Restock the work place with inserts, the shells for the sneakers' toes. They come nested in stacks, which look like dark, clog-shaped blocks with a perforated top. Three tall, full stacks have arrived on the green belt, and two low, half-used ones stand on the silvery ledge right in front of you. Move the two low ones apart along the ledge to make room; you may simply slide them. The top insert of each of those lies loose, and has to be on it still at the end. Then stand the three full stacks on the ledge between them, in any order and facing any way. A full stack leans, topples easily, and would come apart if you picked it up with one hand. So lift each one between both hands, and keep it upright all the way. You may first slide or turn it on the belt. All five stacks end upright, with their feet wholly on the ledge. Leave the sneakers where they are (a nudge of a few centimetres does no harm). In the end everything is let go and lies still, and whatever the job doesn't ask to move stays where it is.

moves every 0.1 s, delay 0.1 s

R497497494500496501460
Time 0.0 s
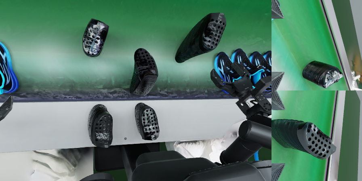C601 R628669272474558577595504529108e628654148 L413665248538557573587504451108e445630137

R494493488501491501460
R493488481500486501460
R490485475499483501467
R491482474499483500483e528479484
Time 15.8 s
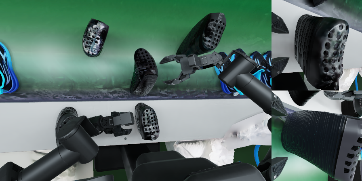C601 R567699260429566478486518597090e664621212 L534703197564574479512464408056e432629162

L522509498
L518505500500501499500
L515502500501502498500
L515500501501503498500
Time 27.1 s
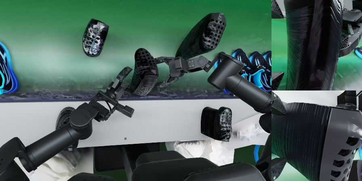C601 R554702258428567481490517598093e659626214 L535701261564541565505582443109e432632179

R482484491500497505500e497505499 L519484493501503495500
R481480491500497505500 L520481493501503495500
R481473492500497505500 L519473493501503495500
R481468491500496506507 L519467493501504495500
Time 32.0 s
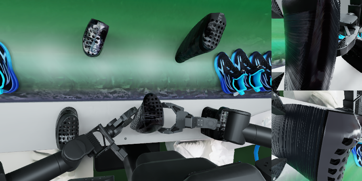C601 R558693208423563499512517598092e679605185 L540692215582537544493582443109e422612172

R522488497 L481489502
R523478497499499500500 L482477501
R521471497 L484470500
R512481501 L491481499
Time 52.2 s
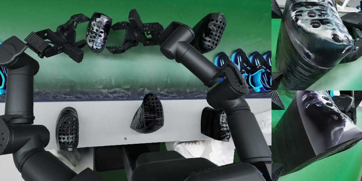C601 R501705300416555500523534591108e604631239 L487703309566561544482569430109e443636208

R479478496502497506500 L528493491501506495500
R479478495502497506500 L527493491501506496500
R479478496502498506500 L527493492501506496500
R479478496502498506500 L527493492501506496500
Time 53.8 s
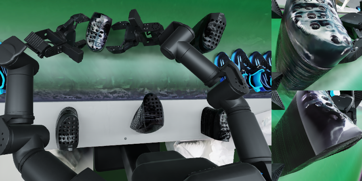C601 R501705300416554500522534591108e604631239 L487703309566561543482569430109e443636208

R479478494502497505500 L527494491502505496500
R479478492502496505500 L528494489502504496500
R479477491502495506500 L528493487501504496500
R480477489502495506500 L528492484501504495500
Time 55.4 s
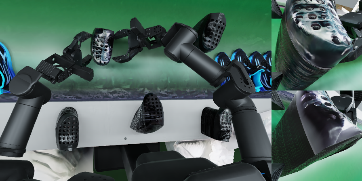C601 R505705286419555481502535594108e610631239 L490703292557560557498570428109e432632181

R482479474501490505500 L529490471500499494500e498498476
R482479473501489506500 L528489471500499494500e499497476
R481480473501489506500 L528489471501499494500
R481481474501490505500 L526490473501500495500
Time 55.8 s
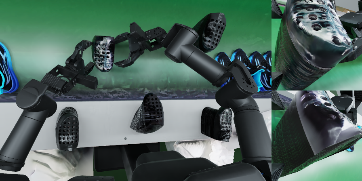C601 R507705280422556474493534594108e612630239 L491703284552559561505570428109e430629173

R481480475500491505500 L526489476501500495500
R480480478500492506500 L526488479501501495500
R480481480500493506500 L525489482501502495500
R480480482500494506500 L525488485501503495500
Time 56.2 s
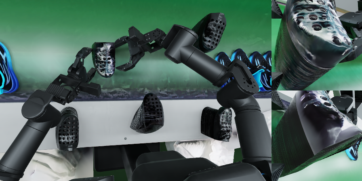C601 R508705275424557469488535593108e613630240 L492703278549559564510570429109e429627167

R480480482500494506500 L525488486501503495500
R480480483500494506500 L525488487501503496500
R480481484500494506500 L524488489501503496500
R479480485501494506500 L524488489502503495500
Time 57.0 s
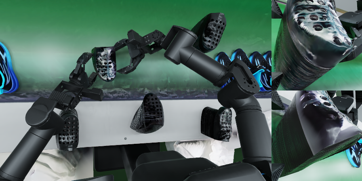C601 R508705272426557465483534592108e613629240 L492703274546559566512570429109e429625164

R479481488500496506500 L524488494501504496500
R479481488500496506500 L524488494501504496500
R479481487500496506500 L523489493502505495500
R479481487499496506500 L523489493502505495500
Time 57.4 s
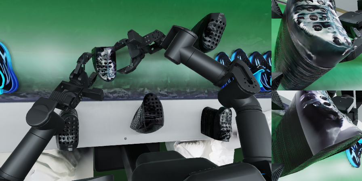C601 R508705272426557465483534592108e613629240 L492703274546559566512570429109e429625164

R479481488499497507500 L523489494501505495500
R479481488500497507500 L523489494501504495500
R479481488500497506500 L523489494501504495500
R479481488500497506500 L523488494501504495500
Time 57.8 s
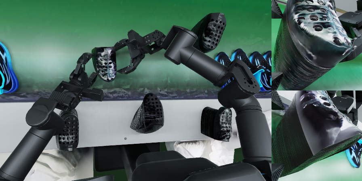C601 R508705272426557465483534593108e613629240 L492703274546559566512570429109e429625164

R479481488499496506500 L523488494501504495500
R479481488499496506500 L523488494501504496500
R478481489500497506500 L523488495502504496500
R478481489500497506500 L522489495502505496500
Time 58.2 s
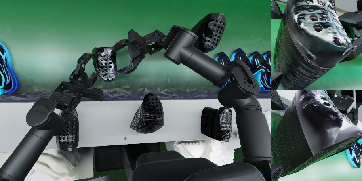C601 R508705272426557465483534592108e613629240 L492703274546559566512570429109e429625164

R479481488500497506500 L523489495501505495500
R479481488500497506500 L523489494501505495500
R479481488499496506500 L523489494501505495500
R479481488499496506500 L523489494501504495500
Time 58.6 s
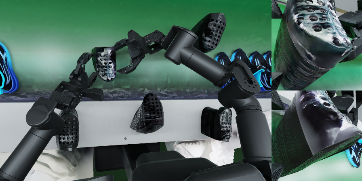C601 R508705272426557465483534592108e613629240 L492703274546559566512570429109e429625164

R479481488500497506500 L523489494501504495500
R478481488500497506500 L522489495502504496500
R479481488499496507500 L523488494502504495500
R479481488499496507500 L523489494501504495500
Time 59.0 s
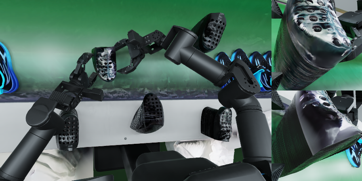C601 R508705272426557465483534592108e613629240 L492703274546559566512570430109e429625164

R478481488500497506500 L523489494501505495500
R478481488500497506500 L522489495501505496500
R479481488500497506500 L523488494501505495500
R479481488499496506500 L523488494501504495500
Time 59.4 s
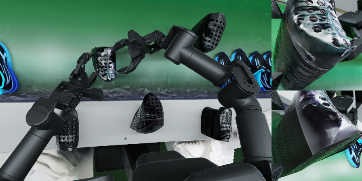C601 R508705272426557466483534593108e613629240 L492703274546559566512570429109e429625164

R479481488499496506500 L523488494501504495500
R479481488500497506500 L523488495502505496500
R479481488500497506500 L523488495502504496500
R479481488500497506500 L523488495501504495500
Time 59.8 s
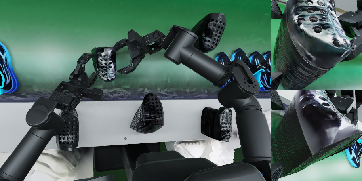C601 R508705272426557465483534593108e613629240 L492703274546559566512570429109e429625164

R479481488499496506500 L523488494501504495500
R479481488499496506500 L523488494501504495500
R479481488500497506500 L523488495502505495500
R478481489500497506500 L522488495502505495500
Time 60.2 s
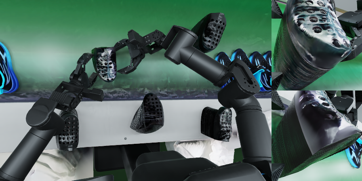C601 R508705272426557465483534592108e613629240 L492703274546559566512570429109e429625164

R479481488500496506500 L523488495501505495500
R479481488499496506500 L523488495501504496500
R479481488499497506500 L523488495502504496500
R478481488500497506500 L523488495502504496500
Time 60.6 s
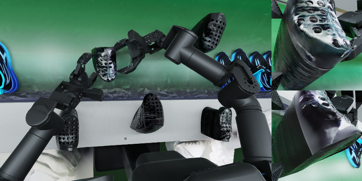C601 R508705272426557465483534592108e613629240 L492703274546559566512570429109e429625164

R479481488500497506500 L523488494501504495500
R479481488499496506500 L523488494501504495500
R479481488499496506500 L523488494501505495500
R479481488500497506500 L523488495502505495500
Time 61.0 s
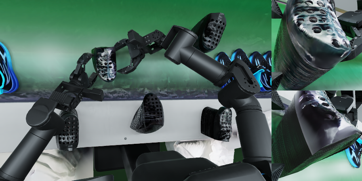C601 R508705272426557465483535592108e613629240 L492703274546559566512569429109e429625164

R479481488500497506500 L523488495502505495500
R479481488499496506500 L523488495501504495500
R479482488499496506500 L523488494501504495500
R479482488500497506500 L523488495502504496500
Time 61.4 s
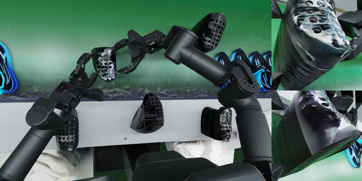C601 R508705272426557465483535592108e613629240 L492703274547559566513569429109e429625164

R479481488500497507500 L523488495502504496500
R479481488500497506500 L524488494501505495500
R479482488499496506500 L524489494501505495500
R479481488499496506500 L523488494501505495500
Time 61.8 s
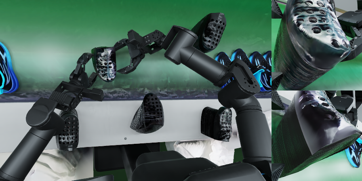C601 R508705272426557465483534592108e613629240 L492703274546559566512570429109e429625164

R479481488500497506500 L523488495502504495500
R478481488500497506500 L523488495502504495500
R479481487500496506500 L523488494501504495500
R479481487499496506500 L523488494501504495500
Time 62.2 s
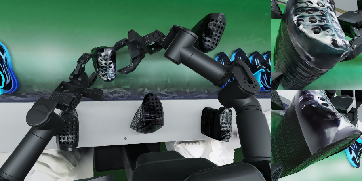C601 R508705272426557465483534593108e613629240 L492703274546559566512570429109e429625164

R479481488499497506500 L523488495501505495500
R479482488500497506500 L523488495501505495500
R479481488500497506500 L523488495502504495500
R479481488500496506500 L523488494502504495500
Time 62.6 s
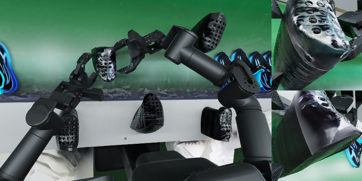C601 R508705272426557466483534593108e613629240 L492703274546559566512570429109e429625164

R479481487499496506500 L523488494501505496500
R479482488499496506500 L523488495501505496500
R479482488500497506500 L523488495502504496500
R478481488500497506500 L522488495502504495500
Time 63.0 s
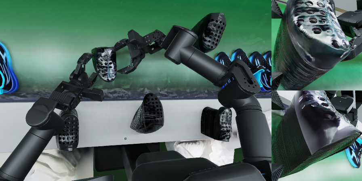C601 R508705272426557465483534593108e613629240 L492703274546559566512570429109e429625164

R479481488499496506500 L523489494501504495500
R480481487499496506500 L524489494501505495500
R479482488500497506500 L523488495501505495500
R479481488500497506500 L523488495502504495500
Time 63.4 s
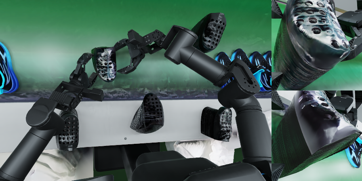C601 R508705272426557465483534592108e613629240 L492703274546559566512570429109e429625164

R479481488500496506500 L523488495502504495500
R479481487499496506500 L523488494501505495500
R479482487499496506500 L523488494501505495500
R479482488500497506500 L523488495502504496500
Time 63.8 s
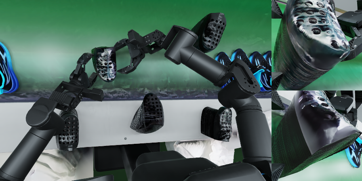C601 R508705272426557465483534592108e613629240 L493703274547559566513569429109e429625164

R478481488500497506500 L522488495502504496500
R479481488499496506500 L523488495501504495500
R479481487499496506500 L524488494501505495500
R479481488500497506500 L523488495502505495500
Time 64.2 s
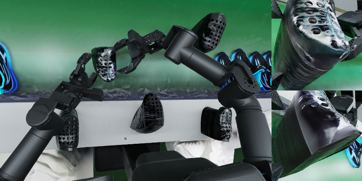C601 R508705272426557465483534592108e613629240 L492703274546559566513569429109e429625164

R479481488500497506500 L523488495502505495500
R479481487499496506500 L523488495501505495500
R479481487499496506500 L523488495501504495500
R479481488500497506500 L523488495502504496500
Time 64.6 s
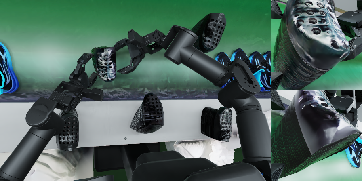C601 R508705272426557465483534592108e613629240 L493703274547559566512569429109e429625164

R478481488500497507500 L522488495502504496500
R479481487499496506500 L523488494501504495500
R479481487499496506500 L523488494501504495500
R479481488500496506500 L523488495502504495500
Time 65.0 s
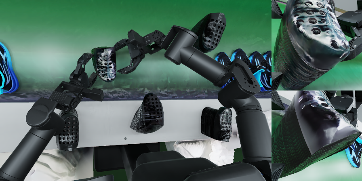C601 R508705272426557465483534592108e613629240 L493703274546559566512569429109e429625164

R478481488500497506500 L522488495502504496500
R478481488500497506500 L522488495502505496500
R479482487499496506500 L523488495501505495500
R479481487499496506500 L523488495501505495500
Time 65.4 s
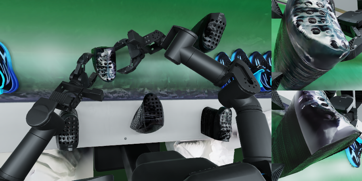C601 R508705272426557465483534592108e613629240 L492703274546559566512570429109e429625164

R479481488499497506500 L523488495501504495500
R478481488500497506500 L522488495502504496500
R478481488500497506500 L522488495502504496500
R479481487499496507500 L523488495501504495500
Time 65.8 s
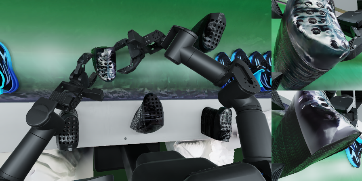C601 R508705272426557466483534593108e613629240 L492703274546559566512570429109e429625164

R479481487499496507500 L523488494501505495500
R479482488500496506500 L523488495501505495500
R478482488500497506500 L522489495502504496500
R478482488500497506500 L522489495502504496500
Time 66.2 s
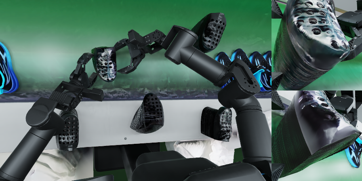C601 R508705272426557465483534592108e613629240 L492703274546559566512570429109e429625164

R479481487499496506500 L523489495501504495500
R479481487499496506500 L523489494501504495500
R479481487499496506500 L523488494501504495500
R478481488500497506500 L522488495501504495500
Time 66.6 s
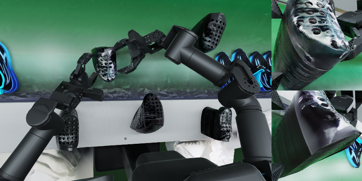C601 R508705272426557465483534592108e613629240 L493703274546559566512569429109e429625164

R478481488500497506500 L522488495502504496500
R478481486500496506500 L522488493502504496500
R479481484499495506500 L523488491501503495500
R480481480499494506500 L523487487501502495500
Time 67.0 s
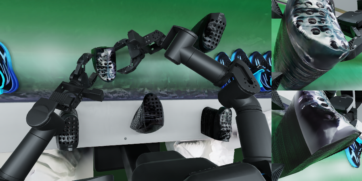C601 R508705272426557465483534592108e613629240 L492703274546559566513570429109e429625163

R481480478500493506500 L523486485502501495500
R482478475500491506500 L524484482502500495500
R483477472499490505500 L524482480502500495500
R482474469500490505500 L523479477502499495500
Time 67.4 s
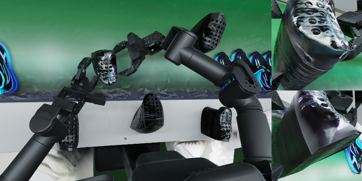C601 R509703267428557460477534591108e615628240 L493702268542559569517570430109e429622158

R483473467500490505500 L522477476502498495500
R484471466499489505500 L522475475502498495500
R484471465499488505500 L522474475501497495500
R485470464499488505500 L521472475502497495500
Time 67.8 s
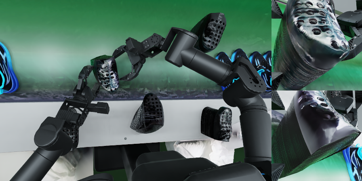C601 R509699260433558454469534589108e617626241 L493697259536558573523570432109e430618149

R485469463499488505500 L521472474502497495500
R486470460499487505500 L520472472502496495500
R487471457499486505500e499499501 L519473471503495495500
R487477453499485504500e496502499 L518478467503494495500
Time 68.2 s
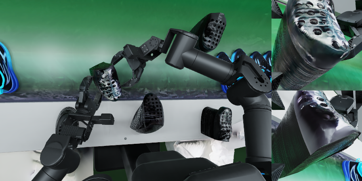C601 R510693250440559446458534584108e618624242 L494691248529557577531570436109e435612137

R487481450498485504500 L516482466502492495500
R487485461497489504500 L516486479502496495500e516491476
R488486460498489504500 L515487480502496496500e517490477
R488487454499486504500 L513486474503494496500
